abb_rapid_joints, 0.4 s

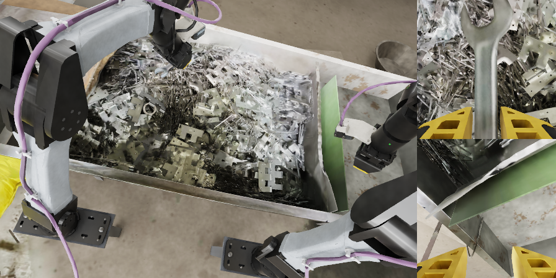R joints -29 103 94 -80 12 -91, 276 -441 263, -9 -20 -98, 89 -46 1, 33. L joints -18 118 104 -50 6 12, 471 83 239, 38 -23 -89, -52 -85 0, 18. Camera 0 5 752, 43 -8 -90, 17 -97 17
T_ROB_R: MoveAbsJ [-28.6,103.1,94.0,-80.4,12.4,-91.1], vmax, fine, tool0;
T_ROB_R: g_MoveTo 33.2;
T_ROB_L: MoveAbsJ [-17.6,117.7,103.9,-50.2,6.4,12.3], vmax, fine, tool0;
T_ROB_L: g_MoveTo 18.2;

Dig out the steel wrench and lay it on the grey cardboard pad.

T_ROB_R: g_MoveTo 33.8;
T_ROB_L: MoveAbsJ [-2.7,112.6,103.1,-53.1,10.0,16.1], vmax, fine, tool0;
T_ROB_L: g_MoveTo 0.0;
